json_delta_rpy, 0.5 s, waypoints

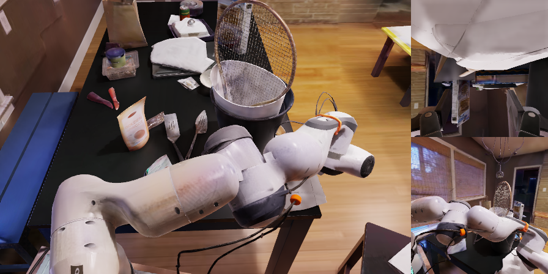R 669 -448 56, 73 52 -45, -57 82 3, 65. Camera -227 -269 903, 69 13 -71, 19 -98 0

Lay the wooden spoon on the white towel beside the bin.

{"arm": {"position": {"x": 15.0, "y": -1.8, "z": 3.2}, "rotation": {"roll": 2.2, "pitch": -1.1, "yaw": -0.8}}}
